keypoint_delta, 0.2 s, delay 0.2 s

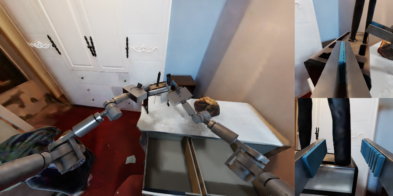R 167 356 605, -42 -31 85, 91 -12 40, 52. L 6 367 574, 70 9 71, 71 0 -70, 0. Base. Camera 593, 0 63 77, 100 0 0

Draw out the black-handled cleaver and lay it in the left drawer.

R497500505496500498505499501 L500506500501498500501498500 B500500500
